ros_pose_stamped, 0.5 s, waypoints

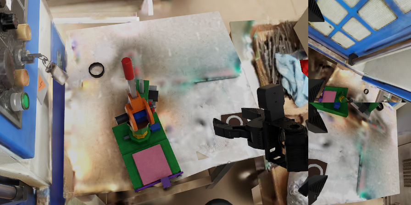R 264 -341 85, 64 -7 -76, -35 -91 -21, 85. L 265 234 528, 54 -9 -84, -16 -99 0, 108. Camera 169 35 1039, 26 -26 -93, -71 -71 0
right_pose: {position: {x: 0.2643, y: -0.3411, z: 0.0854}, orientation: {x: -0.915, y: 0.208, z: -0.343, w: 0.040}}
right_gripper: {position: 0.0849}
left_pose: {position: {x: 0.2653, y: 0.2339, z: 0.5277}, orientation: {x: 0.956, y: -0.077, z: 0.282, w: 0.024}}
left_gripper: {position: 0.1077}

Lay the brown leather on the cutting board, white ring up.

right_pose: {position: {x: 0.2489, y: -0.3538, z: 0.0626}, orientation: {x: -0.920, y: 0.269, z: -0.284, w: -0.034}}
right_gripper: {position: 0.0948}
left_gripper: {position: 0.1078}
